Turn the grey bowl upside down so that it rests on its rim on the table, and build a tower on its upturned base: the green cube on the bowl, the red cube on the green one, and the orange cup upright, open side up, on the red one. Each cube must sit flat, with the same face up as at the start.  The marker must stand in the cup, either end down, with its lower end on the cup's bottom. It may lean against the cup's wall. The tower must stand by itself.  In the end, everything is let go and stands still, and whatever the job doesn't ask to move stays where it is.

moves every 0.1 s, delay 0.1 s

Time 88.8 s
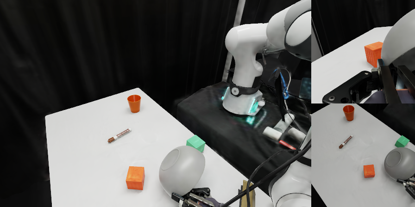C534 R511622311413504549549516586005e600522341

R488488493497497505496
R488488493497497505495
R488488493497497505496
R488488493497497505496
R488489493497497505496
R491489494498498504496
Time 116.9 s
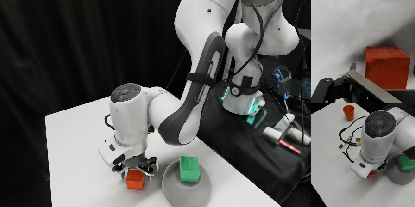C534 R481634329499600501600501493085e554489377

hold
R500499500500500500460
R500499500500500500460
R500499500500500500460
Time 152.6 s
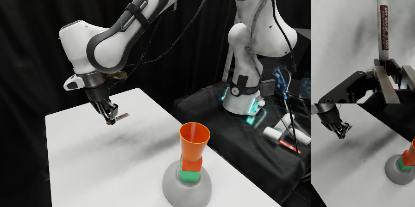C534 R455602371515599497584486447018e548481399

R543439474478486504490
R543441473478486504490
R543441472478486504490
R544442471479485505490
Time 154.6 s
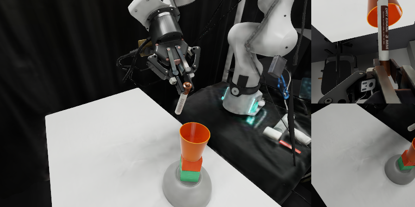C534 R517544329529566431594493533018e600456423

R516485484489495500490
R513486485490495500490
R510485487491496500490
R508484487492497499490
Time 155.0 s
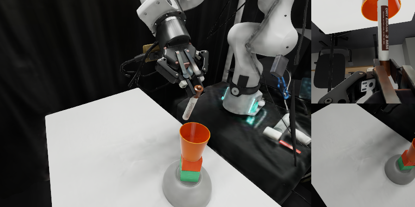C534 R523545326532562428592497539018e601456423

R507483487492497499490
R507483487492497499490
R506483487492497499490
R504482489492498499490
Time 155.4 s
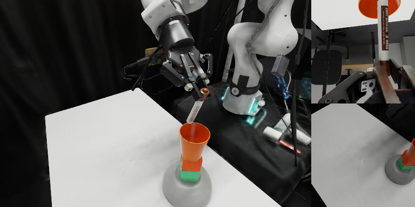C534 R525546325534560428591499542018e601456423

R501482490493499499490
R499481491494499498490
R498481492495500498490
R498480492495500498490
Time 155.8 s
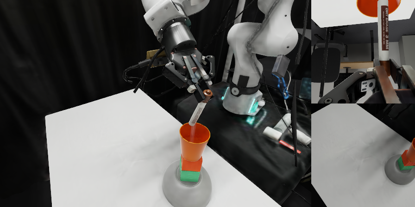C534 R527546324535559427590500543018e601456423

R498480492495500498490
R497482493496500499490
R496485495497500500490
R496491497
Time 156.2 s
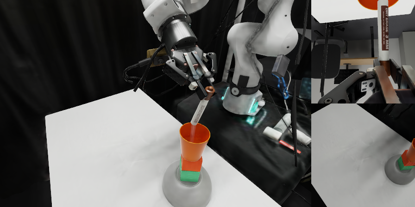C534 R527543322535556425590500543018e601456424

R498496499
hold
hold
R500502500
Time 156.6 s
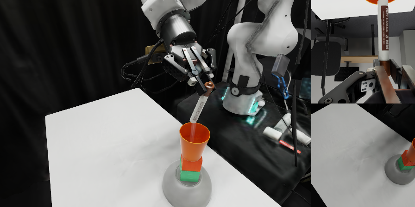C534 R526541322535555424590501543018e601456424

R500502500
R500502500
R500502500
R500502500
R500502500
R500502500
R500502500
R500517500
R501531499
R501545499
R499553498
R498554498
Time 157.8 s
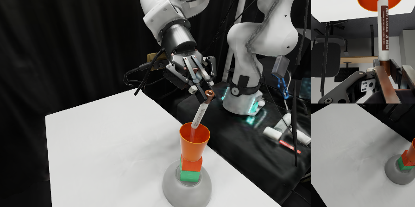C534 R527548322536554424590499543018e598456422

R497551498
R497542499
R496534499
R496525499
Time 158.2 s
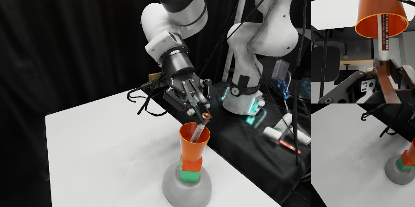C534 R527561322537554424590498543018e592457418

R497520500
R497513500
R497508500
R498505500
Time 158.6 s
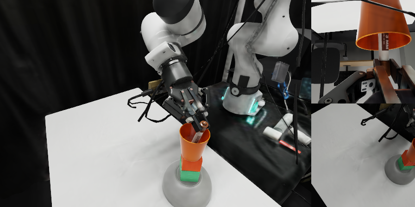C534 R527566322537554425590498543018e588457416

R498504500
R498504500500500502518
R497504500500500502518
R498504500500500502518
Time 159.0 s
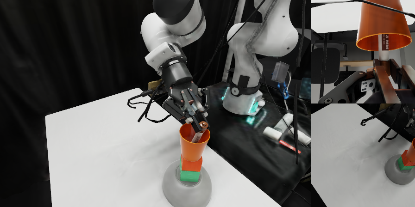C534 R527567321536554424590499543022e588457416

R499504500500500501510
R500503500
R500502501
hold
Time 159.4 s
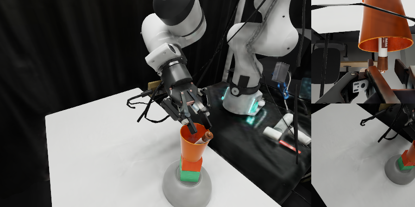C534 R527567321536555424590500543036e588457416

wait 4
R498494504
R496488509
R494480515
R492472520
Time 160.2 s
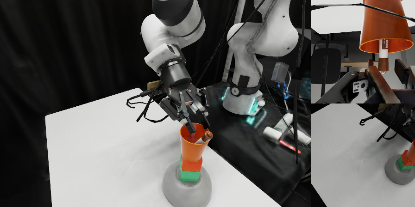C534 R526567322535555424591500542036e588457416

R492464526500498500522
R491459530501498500522
R491455534502499499540
R491453536502499499535
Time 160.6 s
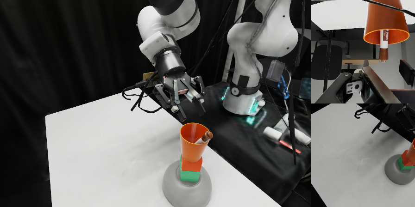C534 R522560328535554423591502542055e591457419

R495464528503499499525
R499476520503499499514
R503488512504499498500
R506495508504498498500
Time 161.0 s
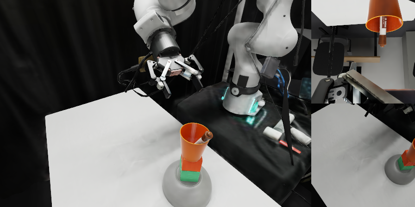C534 R518551334533553422591503541085e595456423

R506497507504498498500
R505497507504498498500
R503495506503499498500
R501495504
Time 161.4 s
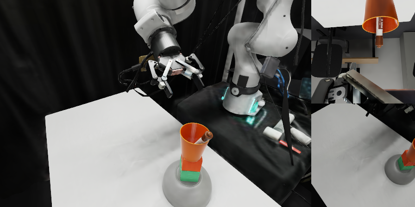C534 R520551335535554424591501542085e595456423

R501495502
R501498501
hold
hold
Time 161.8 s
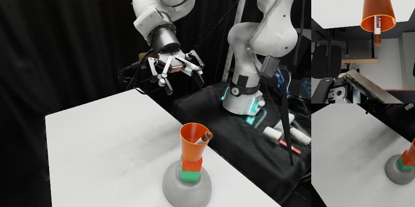C534 R520550336536555424590500543085e596456423

hold
hold
hold
hold
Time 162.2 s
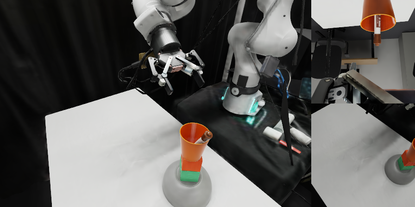C534 R520549336536555424590500543085e596456423

hold
hold
hold
hold
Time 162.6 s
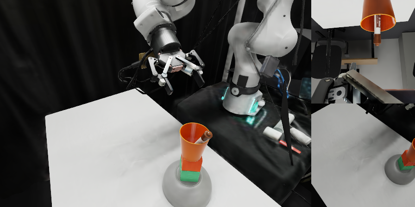C534 R520549336536555424590500543085e596456423

hold
hold
hold
hold
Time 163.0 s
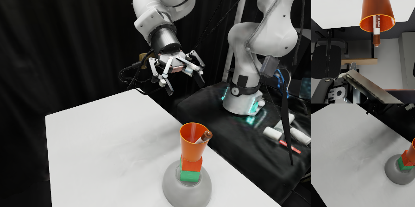C534 R520550336536555425590500543085e596456423

done
